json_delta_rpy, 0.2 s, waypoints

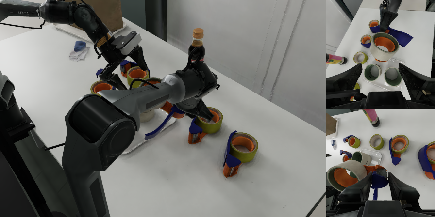R 366 -167 188, 26 47 -85, 28 -87 -39, 40. L 319 -6 224, 30 -51 -81, -94 -29 -16, 99. Camera -74 -582 749, 48 54 -69, 75 -66 0

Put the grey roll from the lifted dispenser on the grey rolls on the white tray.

{"right": {"position": {"x": -22.9, "y": -52.1, "z": -44.1}, "rotation": {"roll": -21.7, "pitch": 8.3, "yaw": -24.7}, "grip": 0.00}, "left": {"position": {"x": 24.4, "y": -84.7, "z": -44.0}, "rotation": {"roll": 2.1, "pitch": 2.2, "yaw": -19.4}}}
